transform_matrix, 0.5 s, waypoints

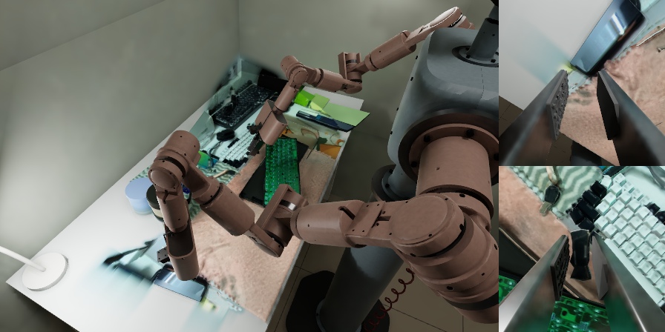R 516 -123 61, 37 31 -88, 63 -77 -1, 21. L 427 414 127, 0 1 -100, 67 -74 0, 26. Camera 137 677 822, 32 -65 -69, -90 -44 0
right matrix: 0.682 0.633 0.367 0.516 0.554 -0.774 0.307 -0.123 0.478 -0.006 -0.878 0.061; gripper: 0.021
left matrix: 0.742 0.671 0.003 0.427 0.671 -0.742 0.007 0.414 0.006 -0.003 -1.000 0.127; gripper: 0.026

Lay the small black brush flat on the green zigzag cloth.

right matrix: 0.720 0.593 0.361 0.581 0.502 -0.804 0.320 0.007 0.480 -0.049 -0.876 0.046; gripper: 0.016
left gripper: 0.024
